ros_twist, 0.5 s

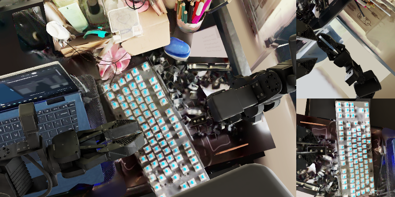R 250 -153 129, -1 33 -94, 100 7 1, 17. L 249 35 211, 0 -100 -4, -70 -2 72, 37. Camera 160 40 1065, 17 -5 -98, -31 -95 0

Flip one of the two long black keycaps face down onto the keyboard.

right_twist: {linear: {x: -0.006, y: 0.097, z: 0.077}, angular: {x: 1.09, y: 0.04, z: -0.07}}
right_gripper: {position: 0.000}
left_twist: {linear: {x: 0.001, y: 0.001, z: -0.001}, angular: {x: 0.00, y: -1.07, z: -0.04}}
left_gripper: {position: 0.036}
